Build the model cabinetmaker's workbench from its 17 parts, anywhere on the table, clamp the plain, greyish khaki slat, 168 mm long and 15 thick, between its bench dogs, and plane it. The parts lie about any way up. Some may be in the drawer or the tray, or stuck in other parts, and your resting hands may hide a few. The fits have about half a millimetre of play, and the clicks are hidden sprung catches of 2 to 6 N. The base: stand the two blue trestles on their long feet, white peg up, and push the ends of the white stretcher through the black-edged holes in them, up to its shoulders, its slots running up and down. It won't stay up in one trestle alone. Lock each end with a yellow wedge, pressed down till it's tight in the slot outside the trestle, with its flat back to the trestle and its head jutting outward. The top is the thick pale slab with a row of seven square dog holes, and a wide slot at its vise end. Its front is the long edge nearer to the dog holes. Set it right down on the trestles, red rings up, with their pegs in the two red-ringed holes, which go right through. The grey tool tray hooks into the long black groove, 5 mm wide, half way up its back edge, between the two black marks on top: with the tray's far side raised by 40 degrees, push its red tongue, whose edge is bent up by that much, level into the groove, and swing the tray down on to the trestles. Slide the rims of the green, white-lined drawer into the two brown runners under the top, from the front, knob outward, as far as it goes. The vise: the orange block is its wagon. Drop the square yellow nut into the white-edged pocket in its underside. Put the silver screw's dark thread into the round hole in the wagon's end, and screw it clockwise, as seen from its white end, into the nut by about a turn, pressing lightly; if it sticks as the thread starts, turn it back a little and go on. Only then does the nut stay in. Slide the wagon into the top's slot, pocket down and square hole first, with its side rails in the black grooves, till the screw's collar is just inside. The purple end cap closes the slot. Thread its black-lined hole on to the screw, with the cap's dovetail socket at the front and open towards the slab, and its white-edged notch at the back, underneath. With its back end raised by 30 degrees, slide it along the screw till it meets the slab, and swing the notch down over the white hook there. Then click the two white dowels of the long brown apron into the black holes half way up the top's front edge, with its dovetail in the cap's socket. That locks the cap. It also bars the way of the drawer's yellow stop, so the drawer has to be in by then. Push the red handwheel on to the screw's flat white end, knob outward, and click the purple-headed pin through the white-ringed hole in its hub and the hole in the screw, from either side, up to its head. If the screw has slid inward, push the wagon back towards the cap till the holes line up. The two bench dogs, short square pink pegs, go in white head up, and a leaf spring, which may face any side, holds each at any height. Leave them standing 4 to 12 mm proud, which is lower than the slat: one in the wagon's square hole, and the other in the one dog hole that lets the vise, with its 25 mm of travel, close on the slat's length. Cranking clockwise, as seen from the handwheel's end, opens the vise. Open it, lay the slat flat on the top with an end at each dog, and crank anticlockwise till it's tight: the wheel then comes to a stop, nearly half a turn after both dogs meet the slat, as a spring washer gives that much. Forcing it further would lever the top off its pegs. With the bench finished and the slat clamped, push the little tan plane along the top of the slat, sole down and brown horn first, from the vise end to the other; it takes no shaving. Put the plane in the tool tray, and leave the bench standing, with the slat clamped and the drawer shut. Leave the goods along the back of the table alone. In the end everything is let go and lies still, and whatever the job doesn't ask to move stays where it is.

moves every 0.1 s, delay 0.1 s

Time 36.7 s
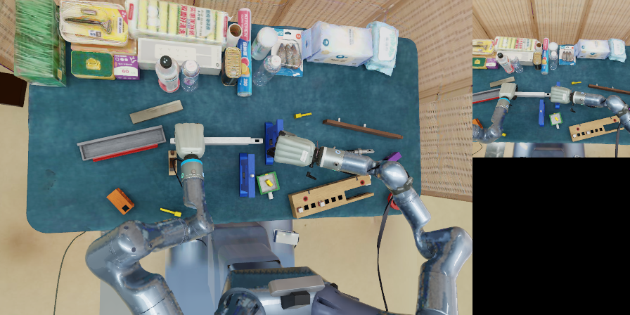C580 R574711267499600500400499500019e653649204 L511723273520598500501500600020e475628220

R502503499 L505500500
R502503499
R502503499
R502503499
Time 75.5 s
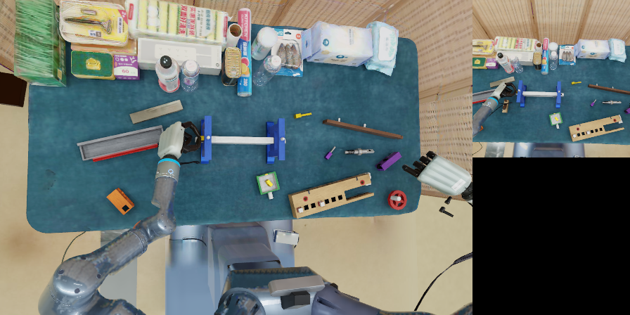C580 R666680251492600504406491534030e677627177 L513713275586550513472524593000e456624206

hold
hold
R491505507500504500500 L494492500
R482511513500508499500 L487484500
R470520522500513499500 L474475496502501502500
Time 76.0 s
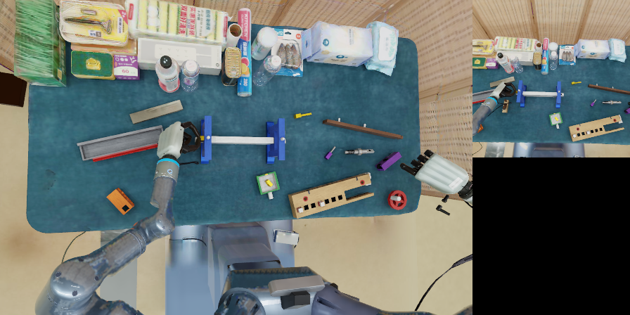C580 R664682252493600504408492538030e677628174 L511711275586550512472525593000e455621205

R462525529499516499500 L466471490502503504500
R457528532500518499500 L458471483503505506500
R457528532500518499500 L456472478504506508500
R457528531500518499500 L455474475504506509500
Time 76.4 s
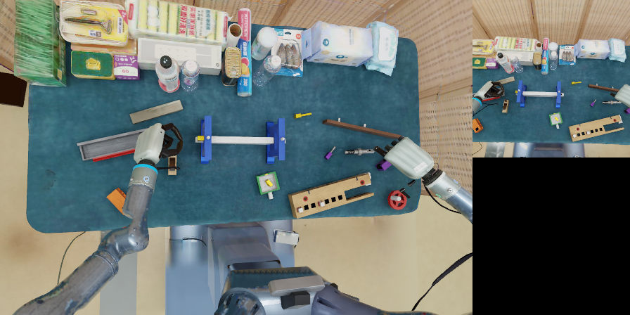C580 R648692263494600503419494559030e677633166 L496699270583555510475520595000e448609194

R457527532500518498500 L456473476505506509500
R457526533500519498500 L455475475505507510500
R460526533500518497500 L456476474504507511500
R461526534500519497500 L458479475503507511500
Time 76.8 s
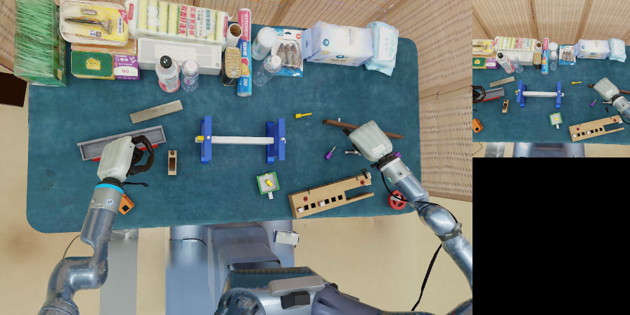C580 R628705278496600502440496580030e672633184 L476687258576565508482510598000e444598174

R460528533499520498500 L462481478503507510500
R458530531499520499500 L471487482503506509500
R456531529498520500500e433530553 L480489487503505507500
R457530526498518500500e429527541 L491494494501502503500
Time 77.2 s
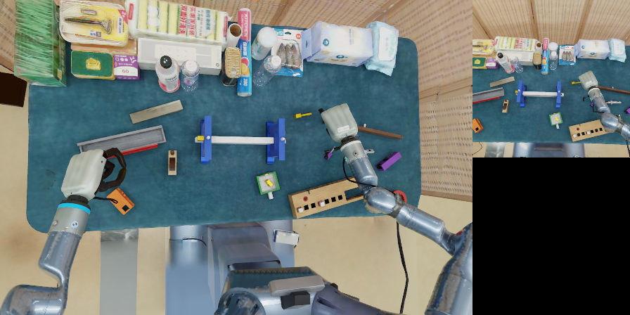C580 R611717291499600502465498594030e653636210 L464680251569572505487505599000e445591165

R461528524498516499500 L497499498
R476527514498511500500
R488525505499505501500
R498515500
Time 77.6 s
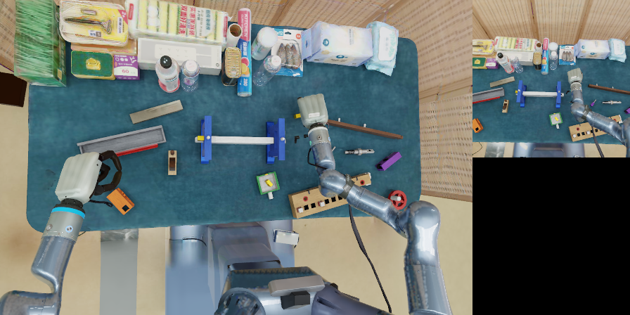C580 R601726298500600500480500598030e632644219 L463680251568573505488505599000e446589165

R498505499
hold
hold
hold
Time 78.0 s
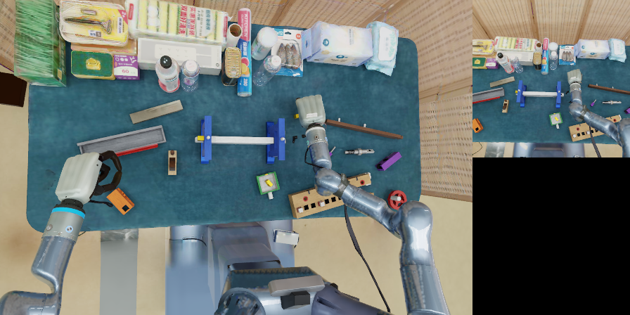C580 R601728298499600500481500598030e630647218 L463680250568573505488505599000e446589165

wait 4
R500509501500502500500
R500518501500504500500
R498521500
R497519500
R499512500
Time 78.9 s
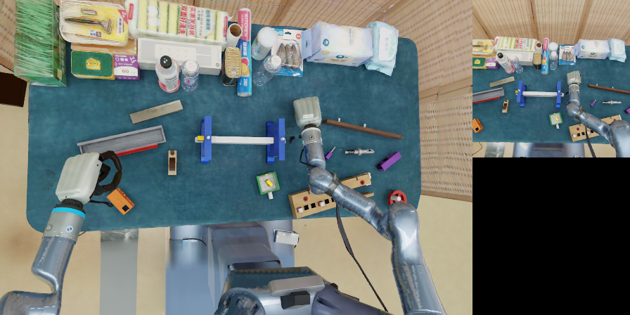C580 R601735298499600500484500599030e625651217 L463680250568573505488505599000e446589165

R499506499
hold
hold
hold
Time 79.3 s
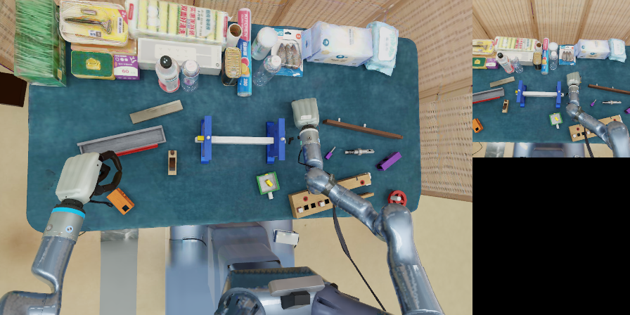C580 R601737298499600500484500599030e623652216 L463680250568573505488505599000e446589165

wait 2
R500500500500499500466
R500500500500499500466
R501500501500500500493
R501500501500501500492
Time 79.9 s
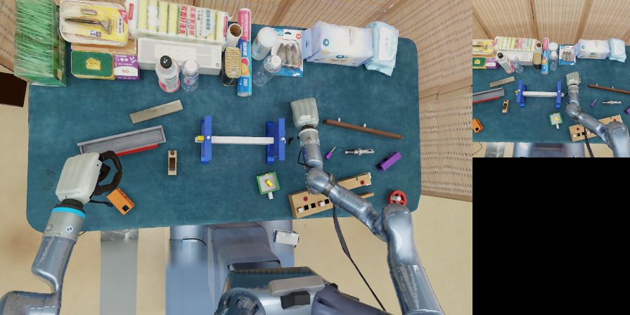C580 R600737298499600500483500599013e623652216 L463680250568573505488505599000e446589165

R501500500500500500492
hold
hold
hold
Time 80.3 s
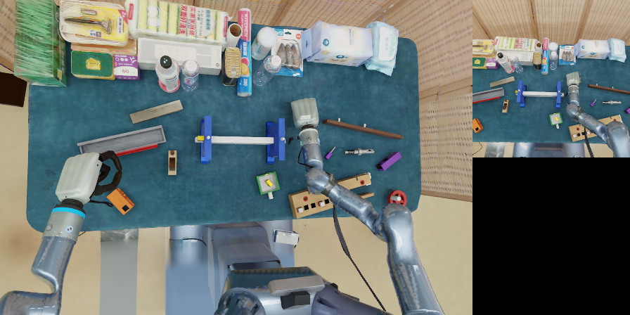C580 R600737298499600500483500599013e624652216 L463680250568573505488505599000e446589165

hold
R500490500
R500479500
R498472499500501506492
R497470496500502512492
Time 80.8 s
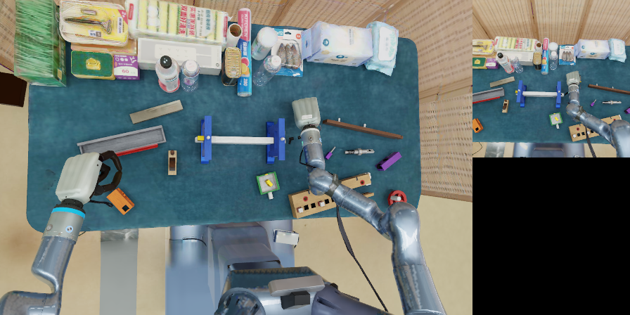C580 R599731297496600499483500599013e629649217 L463680250568573505488505599000e446589165

R494472491499502520492
R490473487499503526492
R489475485499502528492
R487475485499501529492
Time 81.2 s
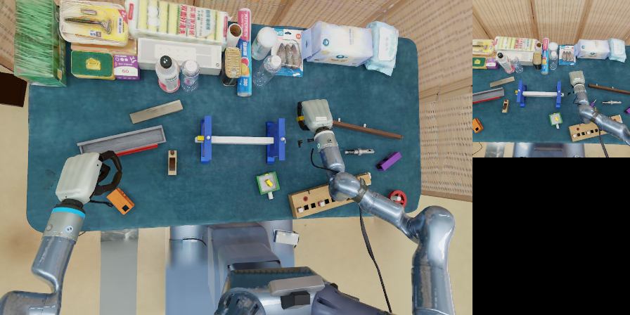C580 R596722293467594498487498599013e643645214 L463680250568573505488505599000e446589165

R487476485499502530492
R487477485499502530492
R487478484499501529492e523510467
R487478484499501529492e517515465
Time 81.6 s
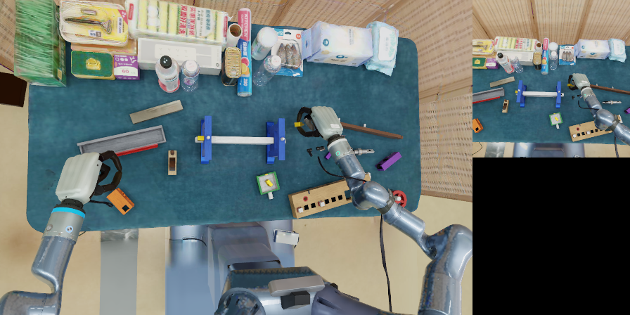C580 R590712285425566498494496600013e657649199 L463680250568573505488505599000e446589165

R487478484499501529492
R485479484499502530492
R484480483499502529492
R485481484499502529492
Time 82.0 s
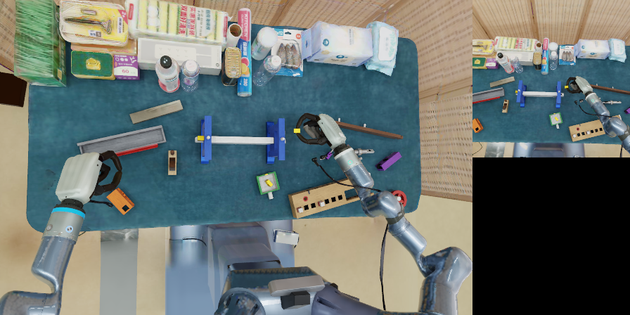C580 R586704280406534499497497600013e659656186 L463680250568573505488505599000e446589165

R487485487499501525492
R488489489499501522492
R493503494500501512492
R497517498500500504492
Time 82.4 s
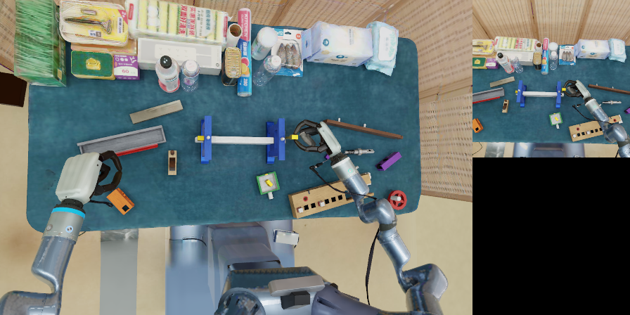C580 R581700274400500500500499600013e653667174 L463680250568573505488505599000e446589165

R499513500
R499503500
R498498500
hold
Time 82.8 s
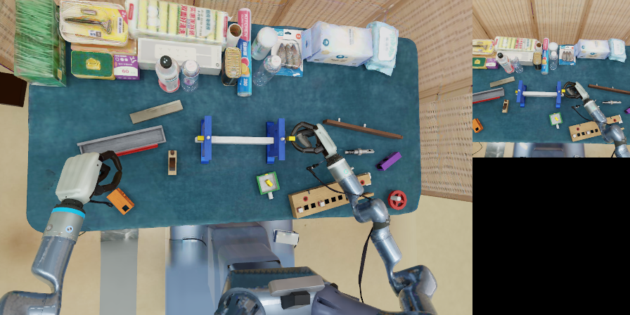C580 R581704274400500500500499600013e649669173 L463680250568573505488505599000e446589165

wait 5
R500502500498500499492
R500505500496499498492
R501507500495498498492
R502507500495498498492
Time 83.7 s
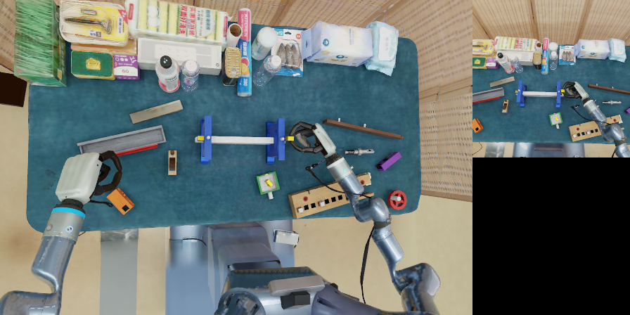C580 R580704274400501499499502600013e651668174 L463680250568573505488505599000e446589165

R502506500496499498492
R501505499
hold
hold
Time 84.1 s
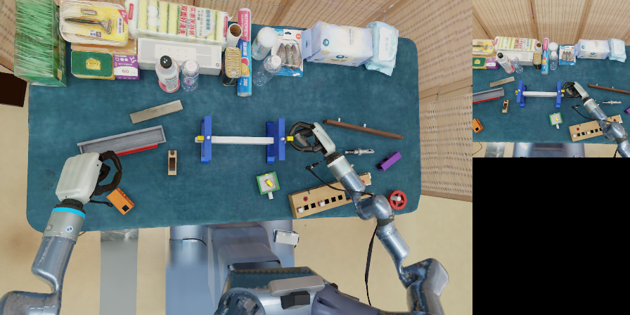C580 R580706274400503498498506600013e654665177 L463680250568573505488505599000e446589165

hold
hold
R502501500
R502502500
R501502500
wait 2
